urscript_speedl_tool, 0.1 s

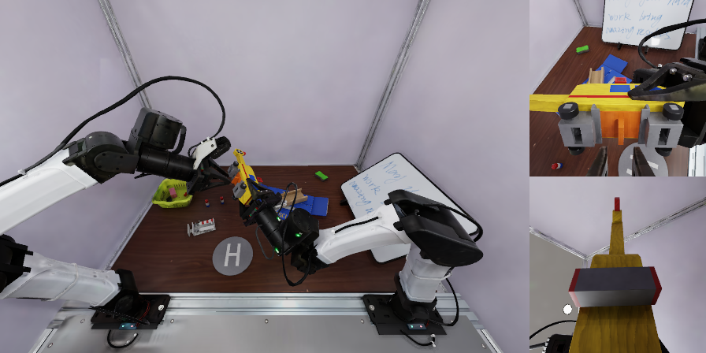R -54 338 371, -55 -32 77, -56 83 -6, 44. L -110 304 371, 75 57 34, 32 14 -94, 20. Camera 651, 0 63 78, 100 1 0

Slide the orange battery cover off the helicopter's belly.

speedl(in_tool([0.000, 0.000, 0.000, 0.00, 0.00, 0.00]), a=5) # right
rq_move(255) # right
speedl(in_tool([0.000, 0.000, 0.000, 0.00, 0.00, 0.00]), a=5) # left
rq_move(204) # left
